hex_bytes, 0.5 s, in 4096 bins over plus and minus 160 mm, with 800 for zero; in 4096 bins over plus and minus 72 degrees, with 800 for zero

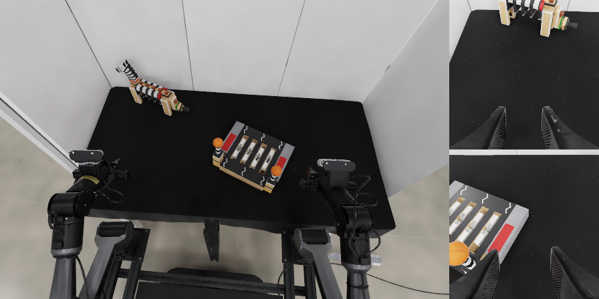R 289 671 310, 1 60 80, 100 1 -2, 45. L -322 674 336, 1 62 78, 100 0 -2, 30. Camera 922, 2 87 50, 100 -2 0

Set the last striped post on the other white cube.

7FC8028038008008008CB800800800800800800B1D
